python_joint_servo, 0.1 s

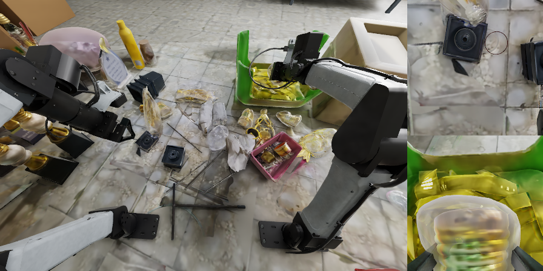R joints -1 122 101 -14 4 3, 608 -294 162, 81 -9 -58, -11 -99 -1, 50. L joints 9 76 77 -78 6 23, 256 291 198, 24 -7 -97, -26 -97 1, 97. Camera 53 4 541, 50 5 -87, 5 -100 -2
right.servo_j([-0.022, 2.136, 1.762, -0.248, 0.068, 0.060])
right.gripper.move(0.050)
left.servo_j([0.157, 1.329, 1.342, -1.357, 0.109, 0.406])
left.gripper.move(0.097)

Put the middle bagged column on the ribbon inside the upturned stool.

right.servo_j([-0.048, 2.303, 2.003, -0.308, 0.016, 0.014])
right.gripper.move(0.045)
left.gripper.move(0.098)
